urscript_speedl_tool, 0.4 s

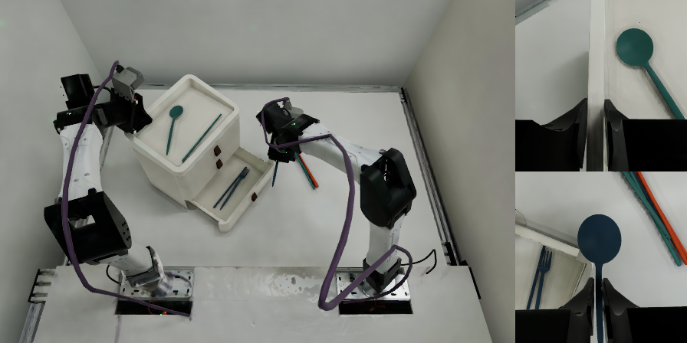R 80 836 538, 2 86 50, 98 9 -20, 6. L -295 697 576, 48 51 71, 83 -1 -56, 16. Camera 964, 2 87 50, 100 -2 0

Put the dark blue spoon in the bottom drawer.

speedl(in_tool([-0.078, -0.111, 0.008, 0.16, -0.02, 0.17]), a=5) # right
rq_move(255) # right
speedl(in_tool([0.000, 0.000, 0.000, 0.00, 0.00, 0.00]), a=5) # left
rq_move(255) # left
